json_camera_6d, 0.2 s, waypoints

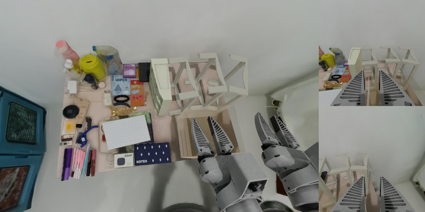R 338 41 457, 14 -66 74, 97 23 2, 42. L 129 48 433, -14 -70 70, 99 -7 12, 42. Base. Camera 677, 10 -33 -94
{"right": {"position": [0.338, 0.041, 0.457], "rotation": [0.181, -0.719, -0.671, 0.974, 0.227, 0.020], "gripper": 0.042}, "left": {"position": [0.129, 0.048, 0.433], "rotation": [0.039, -0.710, -0.704, 0.990, -0.069, 0.124], "gripper": 0.042}, "base": [0.000, 0.000, 0.000]}

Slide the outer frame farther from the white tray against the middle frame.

{"right": {"position": [0.338, 0.041, 0.457], "rotation": [0.181, -0.719, -0.671, 0.974, 0.227, 0.019], "gripper": 0.042}, "left": {"position": [0.129, 0.048, 0.433], "rotation": [0.039, -0.710, -0.703, 0.990, -0.069, 0.125], "gripper": 0.042}, "base": [0.010, 0.000, 0.000]}
